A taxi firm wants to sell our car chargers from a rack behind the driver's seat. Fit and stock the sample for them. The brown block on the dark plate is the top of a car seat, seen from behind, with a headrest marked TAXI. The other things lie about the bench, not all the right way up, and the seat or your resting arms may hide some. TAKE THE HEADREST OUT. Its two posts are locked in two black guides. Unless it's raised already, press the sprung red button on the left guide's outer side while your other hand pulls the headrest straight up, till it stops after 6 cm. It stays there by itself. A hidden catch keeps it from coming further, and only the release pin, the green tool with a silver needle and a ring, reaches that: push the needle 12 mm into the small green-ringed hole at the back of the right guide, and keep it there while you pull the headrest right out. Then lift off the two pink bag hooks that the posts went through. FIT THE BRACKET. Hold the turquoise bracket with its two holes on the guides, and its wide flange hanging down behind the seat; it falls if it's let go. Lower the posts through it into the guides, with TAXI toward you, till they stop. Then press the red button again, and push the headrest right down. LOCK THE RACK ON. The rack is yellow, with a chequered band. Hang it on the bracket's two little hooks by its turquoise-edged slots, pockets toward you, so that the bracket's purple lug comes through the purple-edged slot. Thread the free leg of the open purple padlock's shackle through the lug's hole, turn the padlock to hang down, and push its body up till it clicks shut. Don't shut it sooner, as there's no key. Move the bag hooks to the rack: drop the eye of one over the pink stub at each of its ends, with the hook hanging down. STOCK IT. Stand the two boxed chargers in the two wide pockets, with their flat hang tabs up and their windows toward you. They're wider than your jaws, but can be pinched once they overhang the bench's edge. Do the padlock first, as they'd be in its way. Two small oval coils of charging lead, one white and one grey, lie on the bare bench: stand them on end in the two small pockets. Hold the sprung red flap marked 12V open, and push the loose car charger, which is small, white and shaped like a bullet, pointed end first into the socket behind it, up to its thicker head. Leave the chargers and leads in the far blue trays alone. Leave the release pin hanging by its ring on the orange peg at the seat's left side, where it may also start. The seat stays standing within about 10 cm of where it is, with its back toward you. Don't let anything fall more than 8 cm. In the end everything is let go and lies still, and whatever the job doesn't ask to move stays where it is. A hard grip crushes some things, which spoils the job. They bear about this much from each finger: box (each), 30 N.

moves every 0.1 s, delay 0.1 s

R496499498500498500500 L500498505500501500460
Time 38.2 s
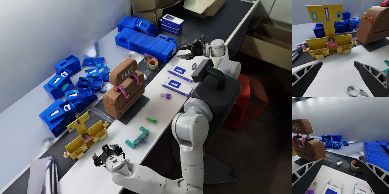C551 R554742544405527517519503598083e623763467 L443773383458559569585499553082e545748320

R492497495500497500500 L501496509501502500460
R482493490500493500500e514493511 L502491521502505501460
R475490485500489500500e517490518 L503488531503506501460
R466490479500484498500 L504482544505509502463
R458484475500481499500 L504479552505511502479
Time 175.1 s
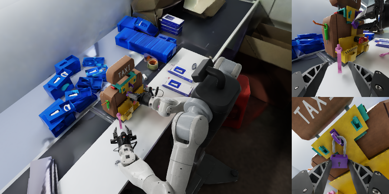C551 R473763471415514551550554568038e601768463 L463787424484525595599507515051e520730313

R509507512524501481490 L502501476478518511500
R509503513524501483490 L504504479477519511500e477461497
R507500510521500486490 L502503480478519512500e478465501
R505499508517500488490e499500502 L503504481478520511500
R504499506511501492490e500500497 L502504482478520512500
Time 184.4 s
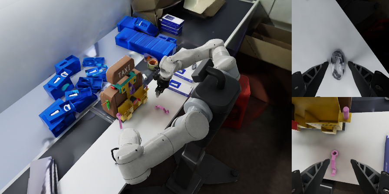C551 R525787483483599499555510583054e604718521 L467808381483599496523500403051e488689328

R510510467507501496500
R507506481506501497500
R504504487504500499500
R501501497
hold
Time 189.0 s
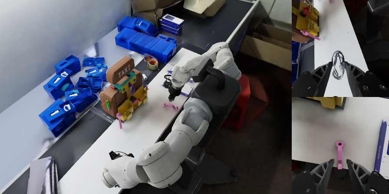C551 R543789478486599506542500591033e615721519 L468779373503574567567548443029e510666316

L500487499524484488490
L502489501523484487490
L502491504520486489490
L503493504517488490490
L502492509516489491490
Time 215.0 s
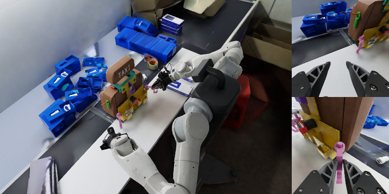C551 R510788505422562497495498600014e632716514 L450770399464571561586500551041e528715303

R501506499
R501506499
R501505499
R501503499
R501502499
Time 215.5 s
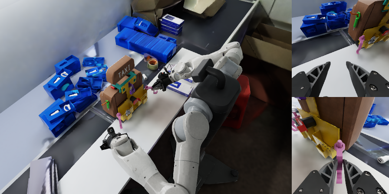C551 R511790505422562497495498600014e632717514 L450770399464571561586500551041e528715303

R501502499
R500502499
hold
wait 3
R500500500500500500526 L502501504501499501479
R500500500500500500526 L504502508502499502479
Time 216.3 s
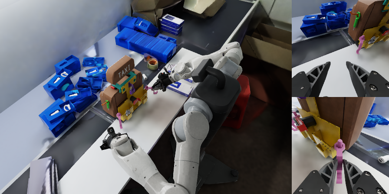C551 R510790505422563497494498600019e632717514 L450770399463570561586501551033e528716303

R500500500500500500520 L512504520505499504488
L516506528506498506500
R502498500 L525508539507498505500
R504497500 L528507546507498505500e471492506
R512490501 L529505545505499502500e456483511
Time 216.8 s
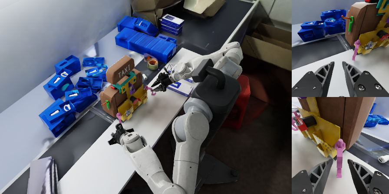C551 R511790505422563497494498600039e633715514 L459774415454559566583503556021e524718306

R518484502 L527505539503499500500
R520481503 L524502537
R520481502500501500500 L523501535501499500500
R514486506499506498500 L528499546502498498500e521589529
R508490511498510497500 L534498555502498497500
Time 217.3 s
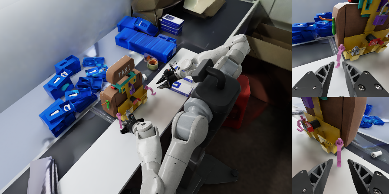C551 R521783507423564500499499600039e637705514 L472777434452559565581501559021e513728318

R499495518497516496500 L533497556501498497500
R492500525497522495500 L533497556500498497500
R484503526496525495500 L530498552499497498500e520551569
R480506530496528494500 L528499548498497498500e520537567
R477507531496529495500e470568491 L522500539498498499500
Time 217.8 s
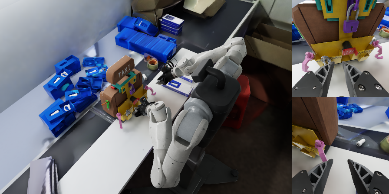C551 R518785519437573525540503592039e631715514 L488777460451563561577499564021e522760346

R475508531495529495500e462571484 L517500533498498500500
R478512531493530494500 L510501522
R475510531495529494500 L508500515e495501518
R476508529496527495500 L502500507e489498508
R479509525496524495500e445522485 L501499504
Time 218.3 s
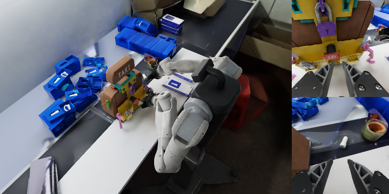C551 R507792535465582545581502558039e608741508 L494777471450564559576499565021e525765362

R484507521496519496500e456513488
R487504518497516497500
R492502513499511498500 Le490497501
R494501508499506499500 Le488496501
R498500505499503500500
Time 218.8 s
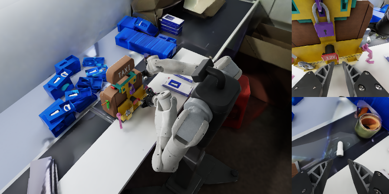C551 R501795542481586548593499537039e591746504 L494777471450563559576500565021e523765362

R499499502
hold
hold
hold
hold
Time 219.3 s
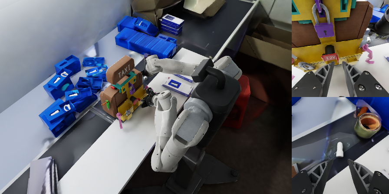C551 R501795542482586547593500537039e590746503 L494777471450564559576500565021e522764362

hold
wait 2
R499503502 L498502502
R499506504 L496505503
R498515508 L493508506
R496522510 L491510507
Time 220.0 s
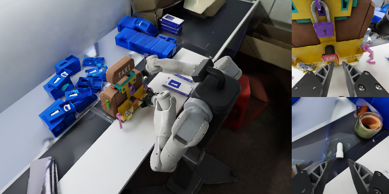C551 R500798544481586547593501536039e589746503 L493779473450564559576499565021e520764363

R497523510 L492510507
R497520510 L493509507e488496503
R498514507 L495505506e488495503
R499509505 L496503503
R499504502 L499502501
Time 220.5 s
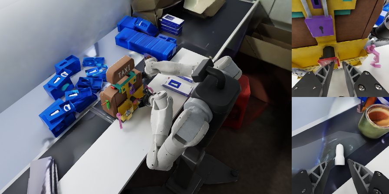C551 R499806548481586547593501536039e587746503 L489782476450564559576500565021e516762364

L500501501
hold
hold
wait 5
R500500500500500500461 L500500500500500501480
R500500500500500500461 L500500500500500501480
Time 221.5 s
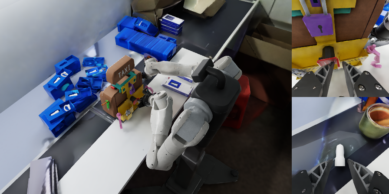C551 R499807548481586547593500536024e587746502 L489782476449563559576500565009e516762364

R500500500500500500476 L500500500500500500492
R500500500500500500477 L500500499500500500494
R500500500500500500477 L500500499500500500494
R500500500500500500477 L500500500500500500494
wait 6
R500494500 L501500498500504500494
R500489500 L502500497500507500494
R499476500 L504500493499515500494
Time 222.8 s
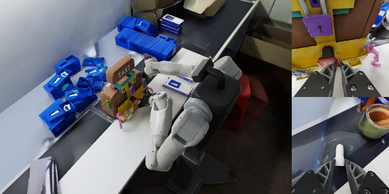C551 R499805548482586547593500536024e588746503 L490782475452563561579500561007e512759359

R501467501 L506500489499522500494
R504459492499497504490 L504500485499527500495
R510455483497494507490 L503500483499530501495
R519462467493491511490 L500500483500531501495
R525468454491488514490e559501501 L498500484500531501496
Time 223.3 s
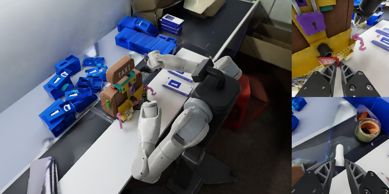C551 R503786540470587540590511543024e598744505 L493782469489563577599500514005e498743344

R528479446491487515490e564499496 L495501485499530501496
R527485442490488515490 L493501487499530501496
R525492439490489513490 L491502488499530501496e489488506
R521494438491489513490 L490502488499530501496e490497514
R516499435491490513490 L490501491499527500496
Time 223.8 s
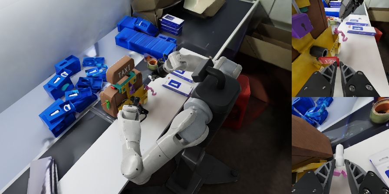C551 R513777510440579516571543556024e626742502 L491782462533564570590502457005e488729341

R513502435492492512490 L489502493499525500496
R508505433492492510490 L490502495499518501496
R503505433493492510490 L491502497499512501496
R494507433493493510490e508520470 L495501498499507500496e499505512
R489509435493494508490e499527467 L497501499500503500496e501506507
